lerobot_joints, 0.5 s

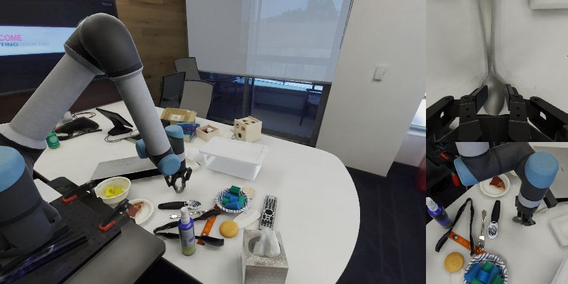R joints -204 -44 120 -166 -90 -83, 512 -79 26, -1 0 -100, 86 -51 -1, 28. Camera -66 -618 658, 76 46 -46, 51 -86 -1
{"j1.pos": -203.7, "j2.pos": -43.6, "j3.pos": 119.6, "j4.pos": -165.9, "j5.pos": -90.2, "j6.pos": -83.1, "grip.pos": 34}

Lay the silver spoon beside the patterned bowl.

{"j1.pos": -200.0, "j2.pos": -46.0, "j3.pos": 118.5, "j4.pos": -162.3, "j5.pos": -90.1, "j6.pos": -80.4, "grip.pos": 33}
